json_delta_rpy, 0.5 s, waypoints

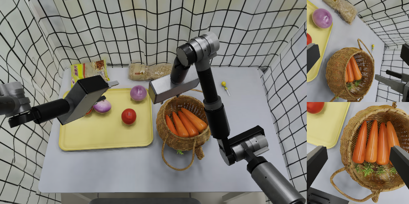R 489 -65 281, 18 6 -98, 41 -91 2, 56. L 475 136 351, 64 -48 -61, 24 -62 74, 72. Camera 79 -8 981, 49 0 -87, 0 -100 0

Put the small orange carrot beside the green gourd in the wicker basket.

{"done": true}
